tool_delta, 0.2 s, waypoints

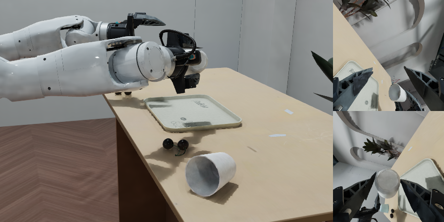R 80 206 1102, 54 14 83, 14 96 -25, 62. L -19 180 1341, 99 2 -10, -2 -91 -42, 80. Camera 387, 0 30 96, 100 0 0

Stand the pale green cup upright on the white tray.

R464475515514497523478 L452520493496491471500
